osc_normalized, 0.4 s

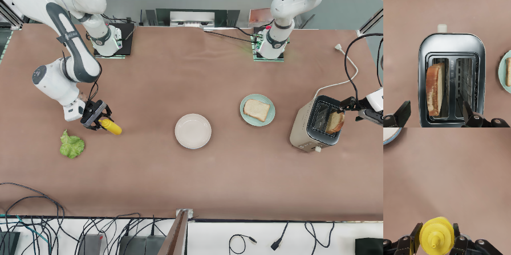R 576 -383 156, 19 31 -93, 84 -55 -1, 44. L 555 700 271, -2 -4 -100, -40 -92 5, 73. Camera 873 28 1045, -31 0 -95, -1 100 0

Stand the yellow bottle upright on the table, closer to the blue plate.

[-0.135, 0.509, -0.014, 0.000, 0.000, 0.000, 0.89, 0.000, 0.000, 0.000, 0.000, 0.000, 0.000, -0.76]
